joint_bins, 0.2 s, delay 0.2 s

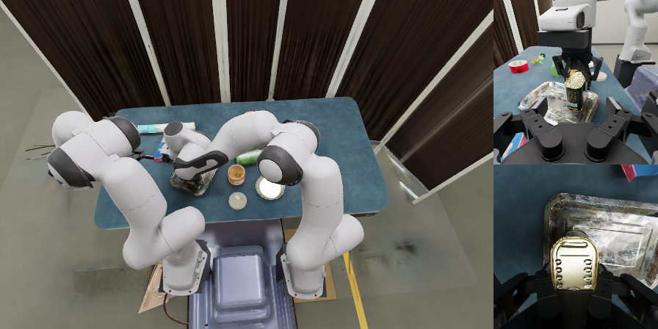R joints 26 32 31 -110 -21 134 -49, 347 259 93, -3 -2 -100, 96 -28 -3, 51. L joints 34 25 19 -123 -44 78 118, 338 417 162, 6 -95 -31, -100 -7 1, 85. Camera -185 11 1161, 48 -1 -88, 3 -100 2

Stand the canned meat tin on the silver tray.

128 130 127 127 127 130 128 32 128 128 128 128 128 128 128 255
